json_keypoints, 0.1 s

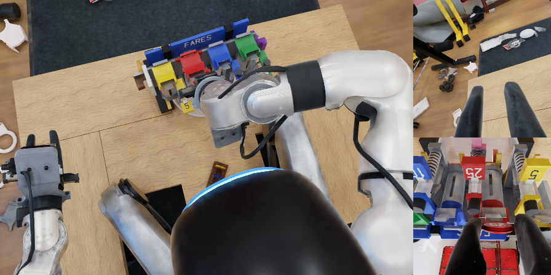R 330 -44 399, 56 -1 -83, 3 100 0, 29. L 329 244 425, 96 -10 -26, -20 -90 -39, 20. Camera 118 34 942, 21 -9 -97, -38 -92 0
{"right": {"points": [262.2, -42.6, 497.8, 329.0, -68.7, 398.5, 330.2, -19.9, 398.6]}, "left": {"points": [213.9, 256.2, 456.9, 325.1, 226.2, 417.5, 333.2, 262.4, 433.4]}}

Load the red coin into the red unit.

{"right": {"points": [265.2, -42.9, 501.9, 334.1, -54.7, 403.8, 334.9, -34.7, 404.0]}, "left": {"points": [213.9, 256.3, 457.0, 324.9, 225.9, 417.5, 333.1, 262.7, 433.6]}}
